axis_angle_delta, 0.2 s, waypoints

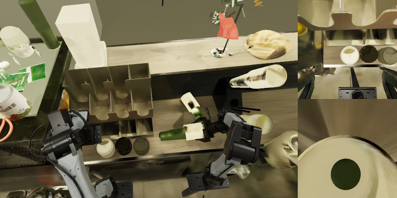R 261 -241 66, 20 68 -71, -95 -5 -31, 92. L 189 298 325, 49 2 -87, 1 -100 -2, 98. Camera -101 48 962, 57 -3 -82, -9 -100 -2

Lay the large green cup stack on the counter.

right position: 0.3 0.3 -0.9; rotation: 0.69 -0.72 -0.02 1.7; gripper: 7.0
left position: 0.0 0.0 0.0
